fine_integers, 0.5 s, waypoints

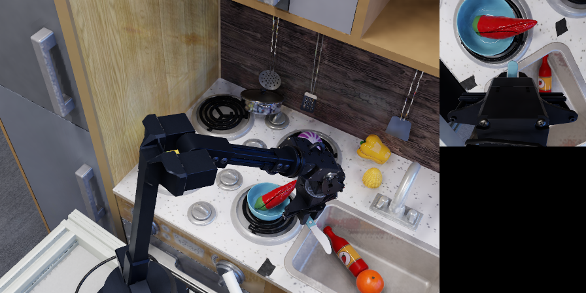R 285 -134 81, 8 12 -99, 88 -48 1, 13. Camera -228 -323 874, 52 38 -76, 59 -81 0
28511,-13362,8068,-26425,-15695,-1948,1278

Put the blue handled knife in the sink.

28898,-18969,303,-26159,-16049,-1812,0
